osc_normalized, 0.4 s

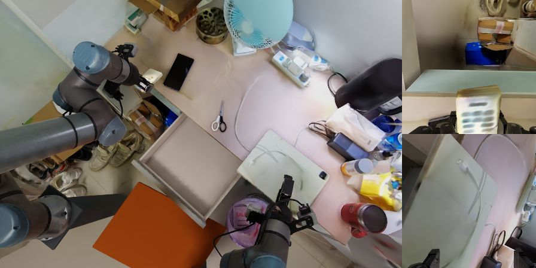R 540 -321 109, 78 1 -62, 59 30 75, 87. L 593 299 89, 33 -4 -94, 13 99 0, 48. Camera 384 -91 874, 19 13 -97, 55 -84 0

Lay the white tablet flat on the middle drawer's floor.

[-0.192, 0.021, -0.137, 0.176, -0.123, -0.217, -0.99, 0.000, 0.000, 0.000, 0.000, 0.000, 0.000, 0.82]
